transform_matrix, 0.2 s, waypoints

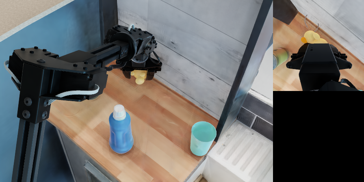R 427 147 47, 24 18 -95, 59 -81 -1, 36. Camera 30 -177 610, 49 41 -77, 64 -77 0
matrix: 0.769 0.592 0.241 0.427 0.563 -0.806 0.185 0.147 0.303 -0.007 -0.953 0.047; gripper: 0.036

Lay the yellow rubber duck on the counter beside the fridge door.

matrix: 0.773 0.584 0.247 0.424 0.553 -0.812 0.186 0.138 0.309 -0.007 -0.951 0.051; gripper: 0.032
